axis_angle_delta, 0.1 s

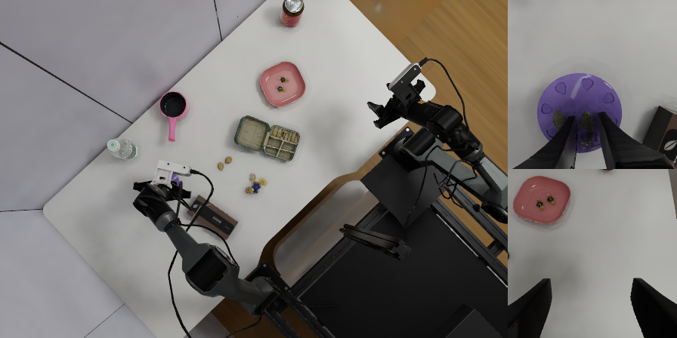R 172 -305 230, 63 0 -78, -1 -100 -1, 68. L 414 294 70, 11 -14 -99, -80 -60 0, 20. Camera 216 134 1436, 4 -5 -100, -69 -72 0

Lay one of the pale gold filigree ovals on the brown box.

right position: 0.0 0.0 0.0; rotation: 0.27 0.81 0.52 0.1; gripper: 6.9
left position: -1.3 -0.8 1.8; rotation: 0.01 0.07 1.00 4.5; gripper: 1.9
